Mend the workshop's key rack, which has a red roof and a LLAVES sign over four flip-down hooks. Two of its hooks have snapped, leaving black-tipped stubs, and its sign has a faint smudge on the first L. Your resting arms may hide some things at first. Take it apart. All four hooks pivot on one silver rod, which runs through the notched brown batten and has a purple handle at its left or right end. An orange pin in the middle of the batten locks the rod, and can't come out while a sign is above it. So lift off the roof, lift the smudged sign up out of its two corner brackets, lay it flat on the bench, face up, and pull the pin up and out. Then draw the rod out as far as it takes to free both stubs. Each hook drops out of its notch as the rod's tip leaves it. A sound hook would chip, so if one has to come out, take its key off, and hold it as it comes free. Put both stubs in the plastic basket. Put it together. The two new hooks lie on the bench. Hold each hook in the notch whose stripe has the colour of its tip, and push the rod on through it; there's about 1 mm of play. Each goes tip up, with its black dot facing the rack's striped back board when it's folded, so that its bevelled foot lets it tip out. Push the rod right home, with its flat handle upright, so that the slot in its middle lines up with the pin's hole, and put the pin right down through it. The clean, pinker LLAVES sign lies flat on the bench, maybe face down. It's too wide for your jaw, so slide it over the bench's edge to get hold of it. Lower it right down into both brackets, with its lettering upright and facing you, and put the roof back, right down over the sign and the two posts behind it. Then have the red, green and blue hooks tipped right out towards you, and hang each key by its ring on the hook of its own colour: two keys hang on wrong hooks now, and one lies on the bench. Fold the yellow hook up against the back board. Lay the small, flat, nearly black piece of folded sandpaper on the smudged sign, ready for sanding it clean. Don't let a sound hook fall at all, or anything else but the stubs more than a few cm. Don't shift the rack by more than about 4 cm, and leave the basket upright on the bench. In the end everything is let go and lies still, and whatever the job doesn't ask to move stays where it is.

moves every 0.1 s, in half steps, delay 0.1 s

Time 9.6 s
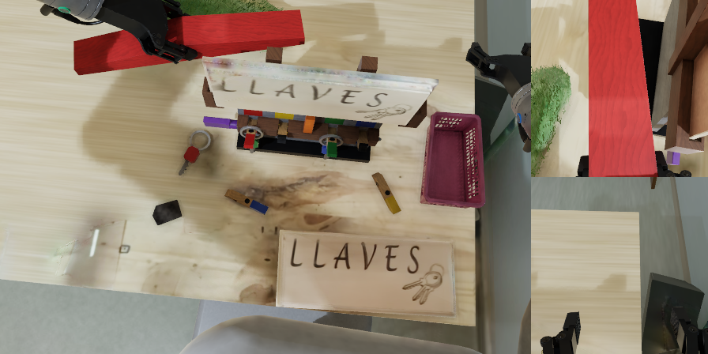C575 R593666348505556583600497497072e591658218 L474654342567574507514497401047e396596265

L470530507501496502490
L462540509503496501490
L448556510501494502490
L467534506
L470530507500496500490
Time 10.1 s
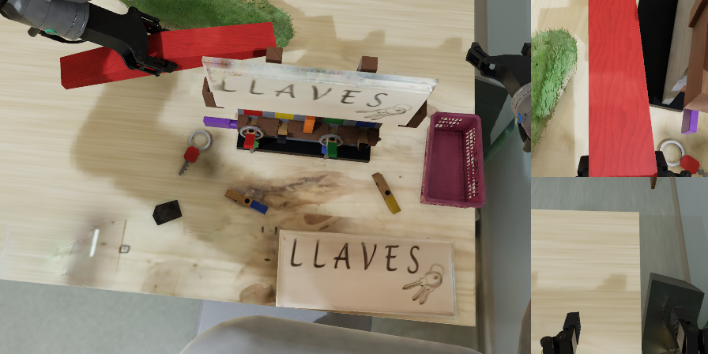C575 R593666348505556583600497497072e591658218 L466665343566575510518497402047e395599263

L461540512501494502490
L448556510499492503490
L469532505
L468532508501496502490
L461540512503496501490
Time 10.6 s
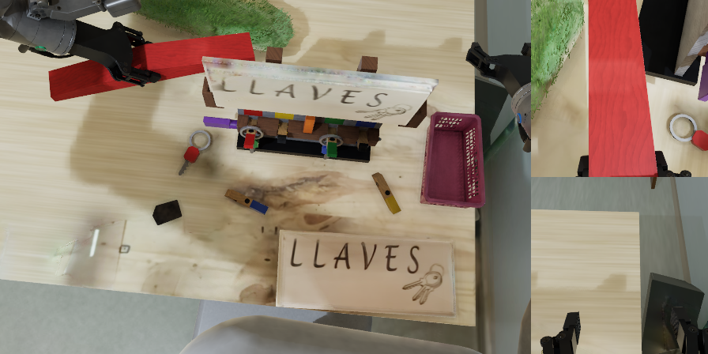C575 R593666348505556583600497497072e591658218 L458674345565575513521498402047e394601262

L450556509501494502490
L470534507
L472532508500496500490
L465540512502494499490
L450554509499492503490
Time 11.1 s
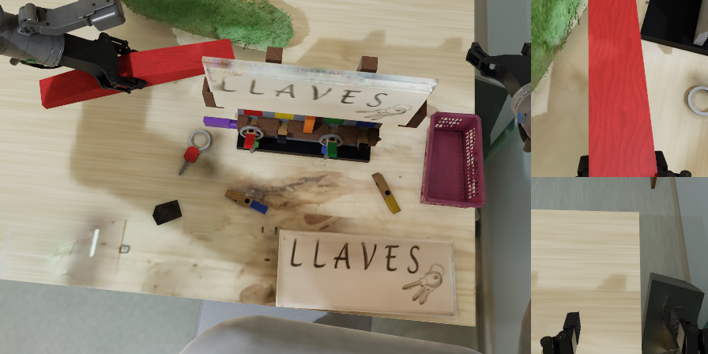C575 R593666348505556583600497497072e591658218 L448686346563576516525499403047e395603263

L469532505
L475528509501496502490
L473532510
L470536507500496500490
L474528507
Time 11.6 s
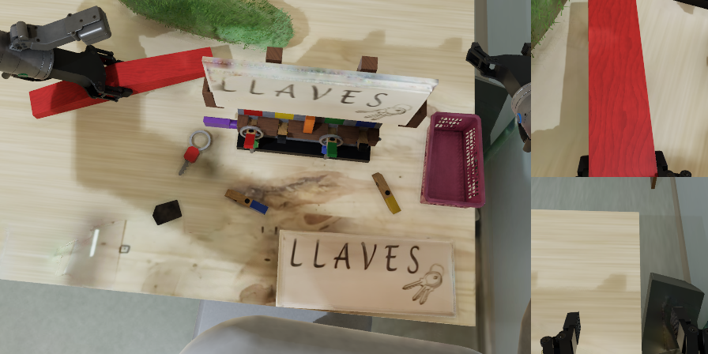C575 R593666348505556583600497497072e591658218 L440696347561577518529499404047e397607264

L480520506500496500490
L487512505
L496510505
L503510505
L503512505
